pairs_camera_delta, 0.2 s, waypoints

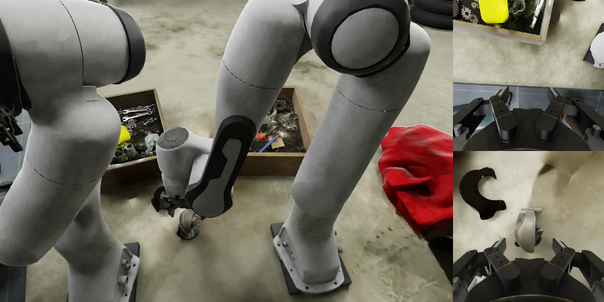R -117 194 820, -1 68 73, 99 8 -7, 85. L -595 -33 771, 0 70 71, 47 63 -62, 70. Camera 794, 0 -71 -71

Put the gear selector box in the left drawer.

R: position x=-2 y=+16 z=+15 rotation rx=-2.0 ry=+0.8 rz=-0.1 | L: rotation rx=+0.0 ry=-0.1 rz=+0.0 grip=-1
